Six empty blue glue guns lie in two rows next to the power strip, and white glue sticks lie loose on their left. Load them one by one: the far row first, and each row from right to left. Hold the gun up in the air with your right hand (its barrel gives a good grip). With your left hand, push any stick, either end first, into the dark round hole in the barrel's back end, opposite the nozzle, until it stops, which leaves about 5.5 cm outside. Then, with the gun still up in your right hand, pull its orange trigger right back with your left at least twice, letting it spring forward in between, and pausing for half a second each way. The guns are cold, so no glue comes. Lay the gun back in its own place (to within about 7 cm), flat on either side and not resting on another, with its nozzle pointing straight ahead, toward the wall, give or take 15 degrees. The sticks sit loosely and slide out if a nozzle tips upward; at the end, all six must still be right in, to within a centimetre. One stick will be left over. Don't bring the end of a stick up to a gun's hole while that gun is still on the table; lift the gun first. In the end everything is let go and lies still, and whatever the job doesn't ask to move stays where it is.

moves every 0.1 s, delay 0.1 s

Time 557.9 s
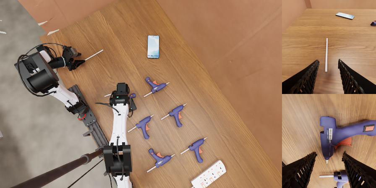C578 R482744282500600498591501540062 L417732359572555543553498415045

R502511499500504499500
R502508499500503499500
R502506499
R502507499
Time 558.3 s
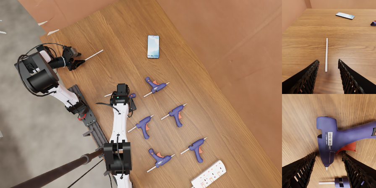C578 R481746282500600498592501540062 L417732359572555543553498415045

R502509499
R502510499
R502511499
R502511499
R502511499
R502511499
R502511499
R502511499
R502511499
R502511499499503499460
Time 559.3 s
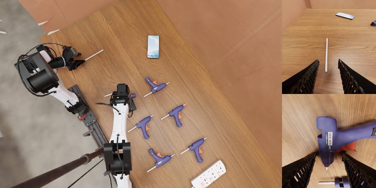C578 R481746282499600499592501540051 L417732359572555543553498415045

R503511499499503499460
R506511498499503498460
R508511497498503497469
R508511497498503497469
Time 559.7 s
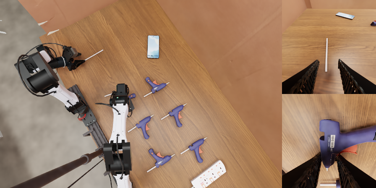C578 R480746282498600499592503540031 L417732359572555543553498415045

R508511497498503497469
R508505497498499497490
R508499497499496497490
R508496497499489497490
R509492497499483497490
R511490497500479497490
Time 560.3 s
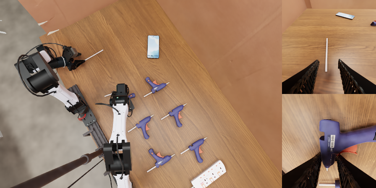C578 R480746282498600498588503547031 L417732359572555543553498415045

R513488498501476497490
R515488498501475498490
R516488497502474498490
R518488496502474499490
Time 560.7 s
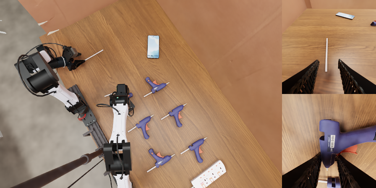C578 R483746280500600497572502569031 L417732359572555543553498415045

R518488495502473499490
R516488494502473500490
R514488494502472500490
R513490493502472501490
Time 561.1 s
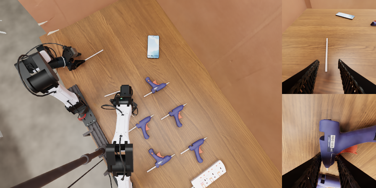C578 R487746279501600496556502583031 L417732359572555543553498415045

R512492494502472501490
R509491495502480501490
R509494496501484500490
R510497496501486499490
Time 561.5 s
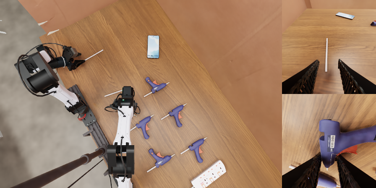C578 R487746278500600497535502594031 L417732359572555543553498415045

R510500496501486499490
R511500496501490499490
R511502496500494498490
R512505496499498498490
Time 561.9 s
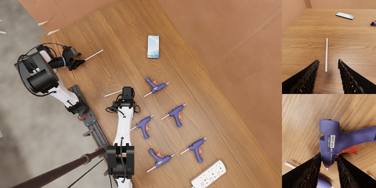C578 R487746278499600499523501597031 L417732359572555543553498415045

R512505496
R512505496
R512505496
R512505496
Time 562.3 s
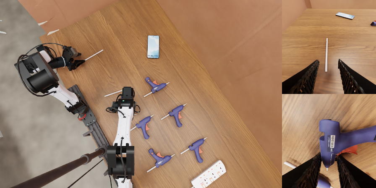C578 R487746278499600499521501598031 L417732359572555543553498415045

R512505496
R512505496
R512505496
R512505496
R512505496
R512505496
R512505496
R512505496
R512505496
R512505496499501498532
R512505496499501498532
R512505494499502498525
R510506489496501498500
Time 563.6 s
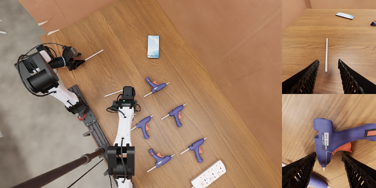C578 R488746280499600503521498598061 L417732359572555543553498415045

R509506488496501498500
R510506489496501498500
R514501488496501498500
R519496486496501498500
R521474486496502498500
R522452488497502498500
R516452502503501498500
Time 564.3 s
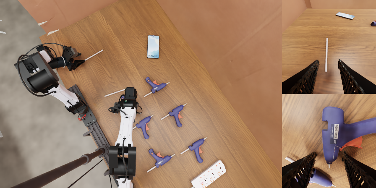C578 R491745272498599490522510597061 L417732359572555543553498415045

R512458517510500497500
R510469514509500497500
R509476508506501497500
R509476508506501497500
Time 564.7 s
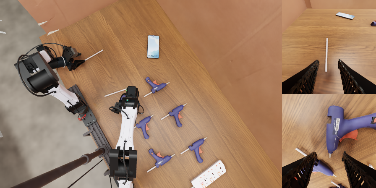C578 R491740274499600493521507597061 L417732359572555543553498415045

R509476509506501498500
R508479509506501498500
R506485506505501499500
R503494501
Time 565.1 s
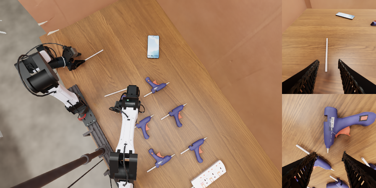C578 R493734277500600499522501597061 L417732359572555543553498415045

hold
R500503499
R500503499
R500503499
R500503499
R500502498
R500502498
R500502498
R500502498
R499502498
R499502498499521500500
R499502498499541500500
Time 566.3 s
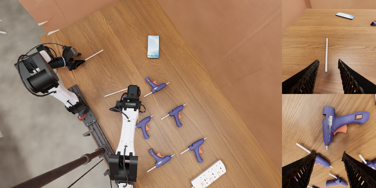C578 R494733277501600500525500597061 L417732359572555543553498415045

R499502498499559500500
R499502498499568500500
R500502498499573500500
R500502498499575500500
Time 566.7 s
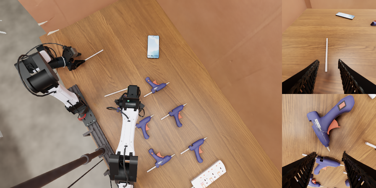C578 R494734277501600499574500568061 L417732359572555543553498415045

R500501498499576500500
R500501499499576500500
R500501499499576500500
R500501499499577500500
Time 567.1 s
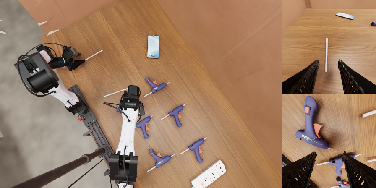C578 R493734277500600498600500503061 L417732359572555543553498415045

R500501499500577500500
R500500498500577500500
R500500498500577500500
R499498500501577500500
